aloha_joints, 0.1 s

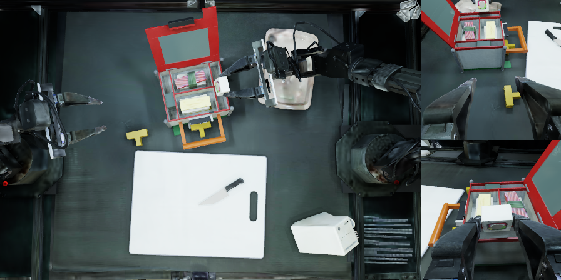R joints -48 11 42 109 62 -144, 174 -60 139, -20 96 -20, 98 20 0, 36. L joints 42 -54 72 111 -29 -98, 95 223 176, 19 -88 -43, -98 -20 0, 47. Camera -4 -6 856, 7 -2 -100, 0 -100 2
[0.734, -0.938, 1.250, 1.934, -0.502, -1.717, 0.76, -0.842, 0.187, 0.736, 1.901, 1.084, -2.522, 0.58]

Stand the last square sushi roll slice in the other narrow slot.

[0.734, -0.938, 1.250, 1.934, -0.502, -1.717, 0.78, -0.844, 0.209, 0.742, 1.912, 1.092, -2.546, 0.41]
